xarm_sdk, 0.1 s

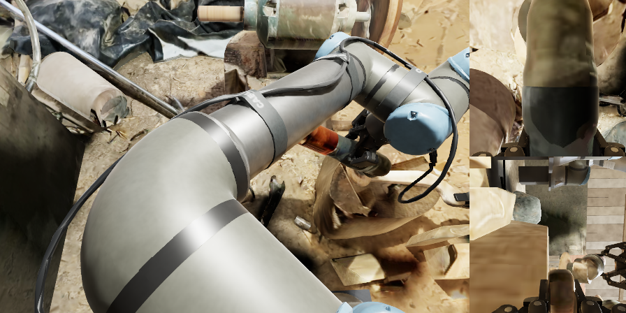R 294 -617 197, 0 100 0, 0 0 100, 23. L 386 -285 330, 6 25 -97, -97 24 0, 53. Camera 79 4 942, 44 -2 -90, -4 -100 1
right.set_servo_cartesian([293.8, -617.4, 196.8, 90.3, -0.1, -180.0])
right.set_gripper_position(224)
left.set_servo_cartesian([385.8, -284.8, 330.4, 179.9, 15.2, -104.1])
left.set_gripper_position(518)

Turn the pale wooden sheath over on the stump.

right.set_servo_cartesian([293.9, -617.6, 197.0, 90.3, 0.0, -180.0])
right.set_gripper_position(584)
left.set_servo_cartesian([381.1, -300.5, 354.6, 180.1, 24.4, -108.7])
left.set_gripper_position(125)
